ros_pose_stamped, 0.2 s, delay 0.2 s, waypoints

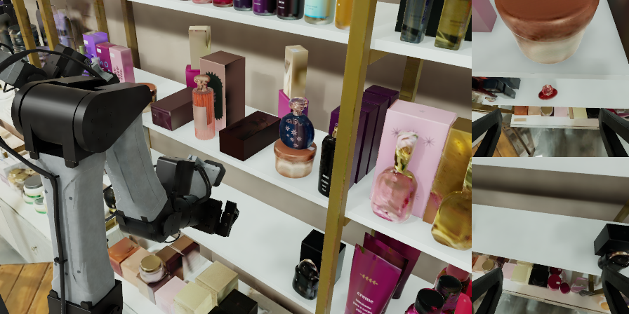R 366 -147 -62, 84 17 -51, 20 -98 0, 97. L 406 242 11, 74 3 -67, 4 -100 -1, 97. Camera -127 -621 487, 65 54 -53, 64 -77 -1
right_pose: {position: {x: 0.3661, y: -0.1470, z: -0.0617}, orientation: {x: -0.866, y: -0.086, z: -0.490, w: 0.049}}
right_gripper: {position: 0.0968}
left_pose: {position: {x: 0.4063, y: 0.2423, z: 0.0108}, orientation: {x: -0.915, y: -0.015, z: -0.404, w: 0.010}}
left_gripper: {position: 0.0971}

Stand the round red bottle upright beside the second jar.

right_pose: {position: {x: 0.3666, y: -0.1469, z: -0.0623}, orientation: {x: -0.863, y: -0.087, z: -0.495, w: 0.051}}
right_gripper: {position: 0.0982}
left_pose: {position: {x: 0.3986, y: 0.2360, z: -0.0292}, orientation: {x: -0.902, y: -0.047, z: -0.427, w: 0.023}}
left_gripper: {position: 0.0982}
